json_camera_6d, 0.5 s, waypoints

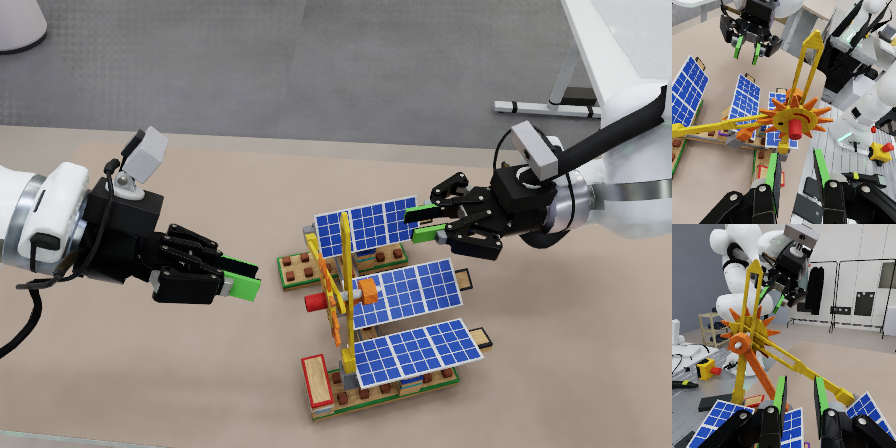R 108 1 658, -97 17 -16, -23 -76 60, 30. L -98 60 542, 89 30 34, 23 36 -90, 35. Camera 738, 0 -64 -77
{"right": {"position": [0.108, 0.001, 0.658], "rotation": [0.023, -0.622, -0.782, -0.233, -0.765, 0.601], "gripper": 0.030}, "left": {"position": [-0.098, 0.060, 0.542], "rotation": [0.393, -0.884, -0.253, 0.229, 0.360, -0.904], "gripper": 0.035}}

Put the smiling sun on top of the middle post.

{"right": {"position": [0.108, 0.001, 0.658], "rotation": [0.023, -0.622, -0.783, -0.234, -0.764, 0.601], "gripper": 0.030}, "left": {"position": [-0.100, 0.060, 0.542], "rotation": [0.393, -0.884, -0.253, 0.228, 0.360, -0.905], "gripper": 0.036}}
